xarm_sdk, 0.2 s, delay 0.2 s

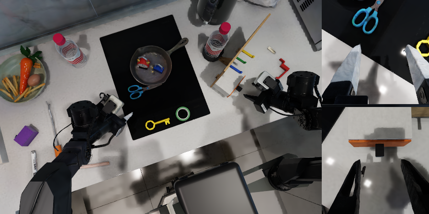R 284 -334 106, 60 30 -74, 47 -88 2, 42. L 391 98 107, 33 -61 -72, -88 -48 2, 50. Camera 230 24 906, 15 -6 -99, -38 -93 0
right.set_servo_cartesian([283.9, -333.8, 106.1, 178.5, -42.1, 28.9])
right.set_gripper_position(357)
left.set_servo_cartesian([390.7, 97.5, 107.0, 178.7, -44.1, -60.3])
left.set_gripper_position(419)

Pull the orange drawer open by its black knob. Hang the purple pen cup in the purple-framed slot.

right.set_servo_cartesian([279.8, -334.4, 76.0, 180.2, -41.0, 28.8])
right.set_gripper_position(352)
left.set_servo_cartesian([401.9, 153.3, 106.1, 178.7, -39.0, -59.2])
left.set_gripper_position(469)
